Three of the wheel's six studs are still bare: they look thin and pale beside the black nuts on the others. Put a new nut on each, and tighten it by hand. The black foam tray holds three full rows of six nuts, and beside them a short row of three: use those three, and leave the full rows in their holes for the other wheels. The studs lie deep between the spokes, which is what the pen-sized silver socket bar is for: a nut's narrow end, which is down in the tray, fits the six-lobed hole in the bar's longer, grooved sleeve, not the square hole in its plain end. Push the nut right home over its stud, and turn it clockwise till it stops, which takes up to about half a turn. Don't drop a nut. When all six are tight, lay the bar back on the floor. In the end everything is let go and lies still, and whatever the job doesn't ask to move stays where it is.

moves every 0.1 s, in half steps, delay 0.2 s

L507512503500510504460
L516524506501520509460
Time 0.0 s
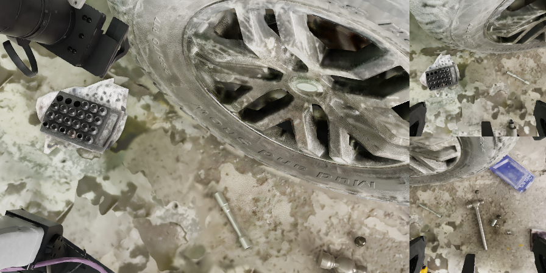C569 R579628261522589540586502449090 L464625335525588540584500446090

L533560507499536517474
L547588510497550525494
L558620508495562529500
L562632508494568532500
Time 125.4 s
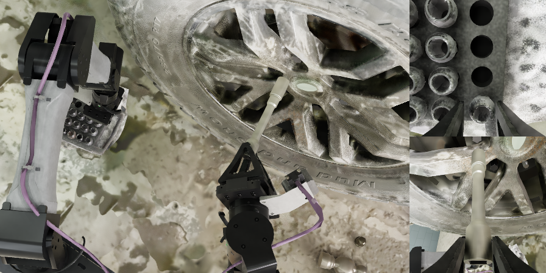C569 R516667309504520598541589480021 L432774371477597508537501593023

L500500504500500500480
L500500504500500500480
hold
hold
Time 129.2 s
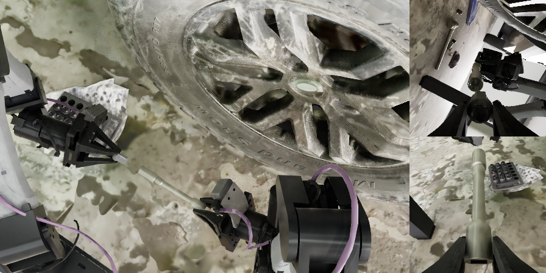C569 R496724299415535539547519586021 L456718324593520470530412536021

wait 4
L502502503511500498490
L505506504519500493490
L512510500526500488490
L518514495526498485490
L526518488520496487490
L530522481511496488490
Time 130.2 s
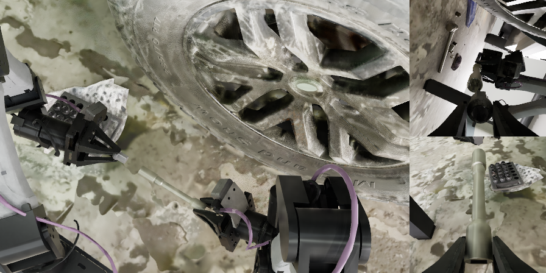C569 R496724299415535539547520586021 L456718325594520471528408526021

L529522479505498492490
L526520478
L521516481
L516514485498498497490
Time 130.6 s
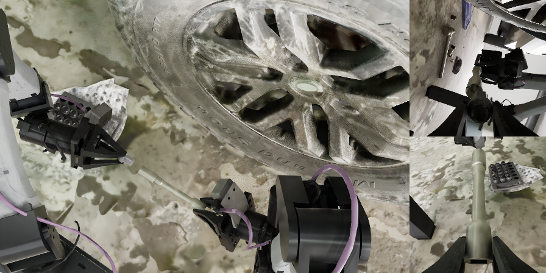C569 R496724299415535539547520586021 L459718323594518472524405522021

L511514491
L507512493
L506512491
L506512491
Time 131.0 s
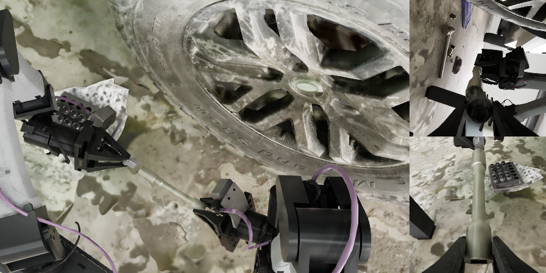C569 R496724298415535539547520586021 L461719322594517472524405521021

L506512491
L506512491
L506510494
L503506498
hold
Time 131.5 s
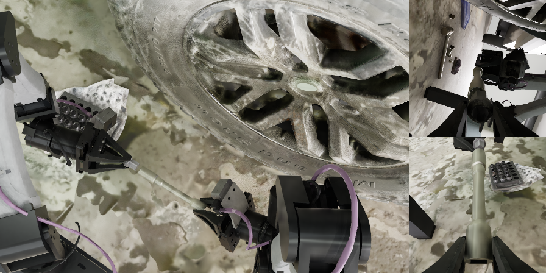C569 R496724298415535539547520586021 L461720321595516473523405522021

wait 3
L501500497
L501500494
L509500492500506500490
L516500487500512500490
L515500490500510500490
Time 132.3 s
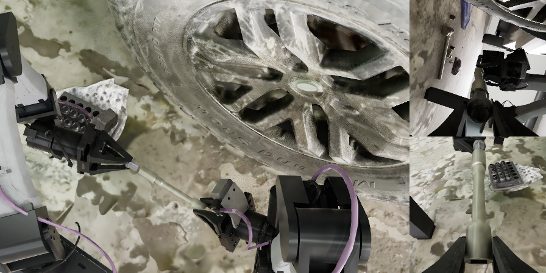C569 R496724298415536539547520586021 L462720321595516473523405522021

L509500492498506501490
L502500496
hold
hold
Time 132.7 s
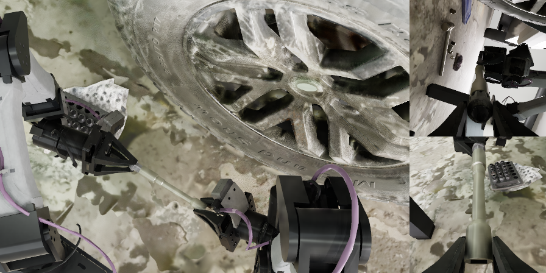C569 R496724299415536539548520586021 L464720320593516468524405520021

L503502501500498500490
L506504501502496499490
L514504496
L521504491499496498490
L520502490
L515500490
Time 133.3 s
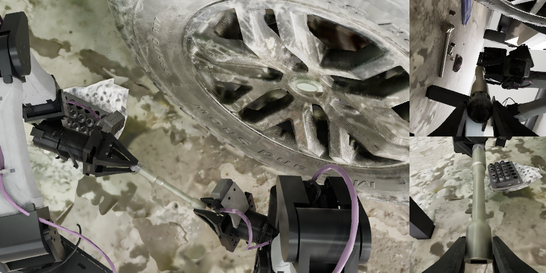C569 R496724299415536539548520586021 L466721319594516469523405520021

L507500496
L504500500
hold
hold
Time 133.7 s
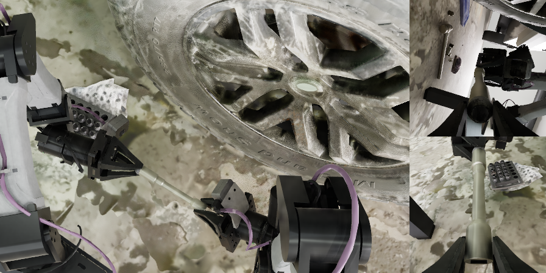C569 R496725298415536539548520586021 L467721318594516471522405521021

L502498499497500499516
L502498499497500499516
L502498499497500499514
hold
hold
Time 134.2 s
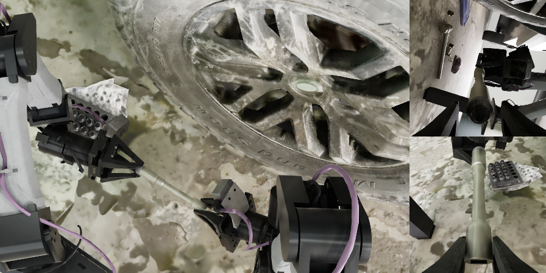C569 R496725298415536539548520586021 L467721318594515470522405521035

hold
R510498508502506496490 L490496499496502500500
R522500512503512493490 L481492500493504500500
R543486534503538482490 L468480509493510507500
R566470555503564472490 L457468518496516512500
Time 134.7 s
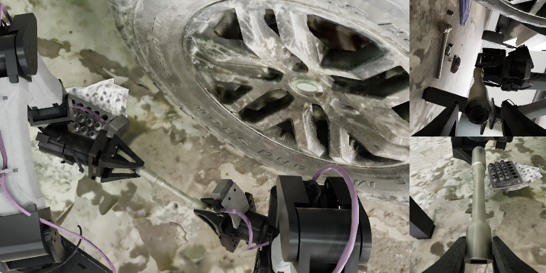C569 R497725299416536540548519585021 L467720317594514470522405523035

R577436567506596468490 L460434533506528525500
R583400585513618465490 L466400548518536536500
R576390570517628468490 L477364553533542548500
R577394553517636470490 L489348545540542555500
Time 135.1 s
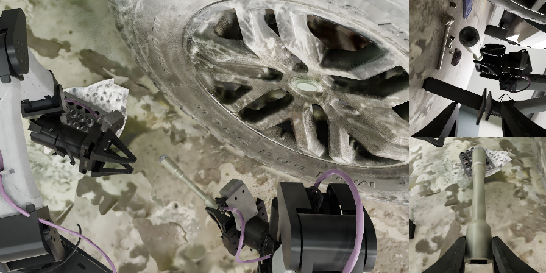C569 R505723301440551561577514563021 L463714321590522463531407520035

R589414524514640467490 L493344533546536561500
R600432497509644463490 L492348524549526566500
R598436475510636456490 L486352523558516568500
R591434460507628448490 L485352529565510568500
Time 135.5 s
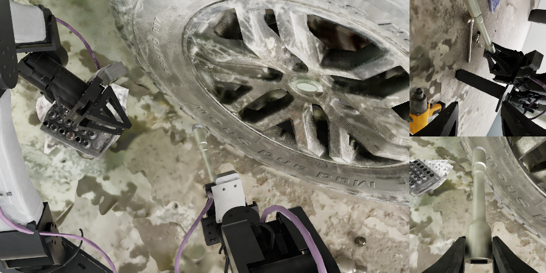C569 R506713304480555581597500524021 L463691329574552457553416489035

R570422476514602451490 L483346537574502564500
R553410494520580456490 L482342542582496561500
R558424501519558466490 L480336539585488555500
R560440504516544473490 L480330539589482550500
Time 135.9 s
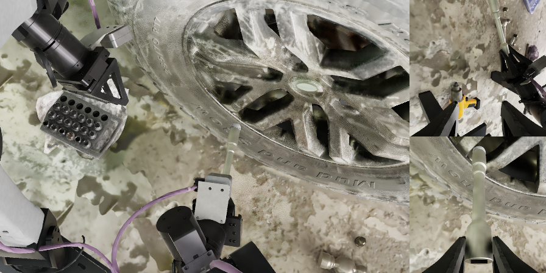C569 R508707302525556579597483482021 L464666332550583476572445458035

R554450499515534479490 L485334536588482536500
R543452501515526483490 L490338533584482527500
R537450505518524484490 L492370529568484513500
R533448507519522485490 L494394528554488506500
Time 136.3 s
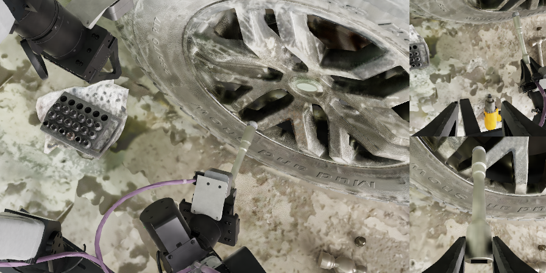C569 R511704302538553575592476470021 L465641332531594512580481443035

R531448508519520485490 L492430529539490501500
R531448508519520485490 L493450530531492499500
R529452508517520486490 L497458528528494499500
R528458506516518487490 L498458530527494497500
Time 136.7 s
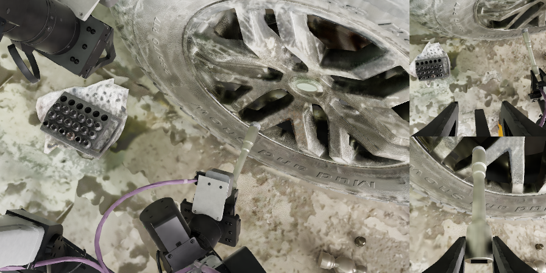C569 R512704302540552575592475468021 L465630332526592528582494443035

R524470501512514490490 L500458529527494497500
R523484495506510491490 L500458529527496497500
R517492494505508492490 L501460528526496495500
R513496494501504494490 L503466524521498496500
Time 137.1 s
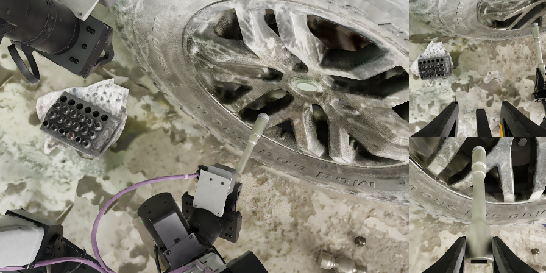C569 R513699303545547576589475462021 L464630332524592530583496444035

R507500496 L505480518512498497500
R504502495 L504492514506500498500
R502504496 L503500508
R501504497 L502504503
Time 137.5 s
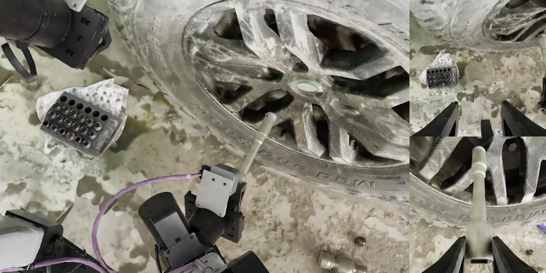C569 R515698303549544575587474459021 L464625334525588539584500445035

L501506502
L500506500
L500506500
L500506500
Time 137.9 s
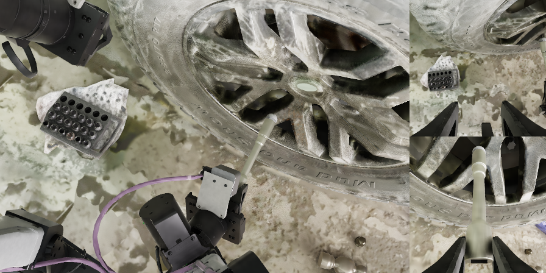C569 R516698303549544575587473459021 L465624335526588541584501446035

L499504498
hold
hold
L501502497
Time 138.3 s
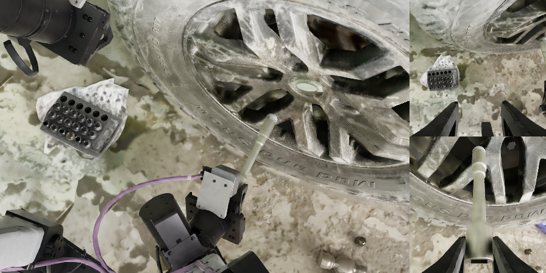C569 R515698303549544575587473459021 L465625336525588540584501445035

L502502496
R498500504 L501502497
R498498508503498501490
R500498514
R500498522504498500490 L501502497
R503502524
R504506528502496499490
R504512533
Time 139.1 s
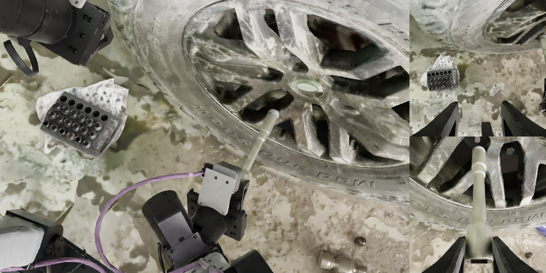C569 R516697304549542576587474458021 L465625335526588540584501445035

R503516538499494498490
R501518542497494499490
R501516542498494501490
R499514536
